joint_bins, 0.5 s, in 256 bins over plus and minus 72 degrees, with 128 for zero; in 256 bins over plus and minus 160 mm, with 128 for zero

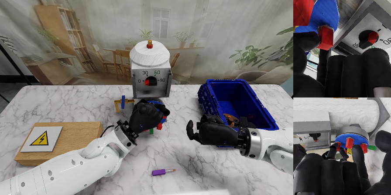R joints -45 -20 10 -95 -112 20 -42, 451 -189 178, 72 17 -67, -7 -95 -32, 29, tips -17 -138 197, -6 -169 191, -30 -138 95, -13 -136 83, 2 -128 80. L joints 56 -60 -16 -82 100 33 22, 509 -40 187, 75 -29 -60, 39 -54 75, 13, tips -25 159 179, -19 168 178, -29 139 86, -18 136 76, 1 130 70. Camera 166 -11 624, 68 0 -73, 0 -100 0

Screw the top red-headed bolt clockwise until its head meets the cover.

128 128 128 128 128 128 128 90 128 128 128 128 128 128 128 128 128 128 128 128 128 128 128 95 138 142 111 144 66 108 0 129 130 126 129 126 126 128 128 128 128 128 128 128 128 128
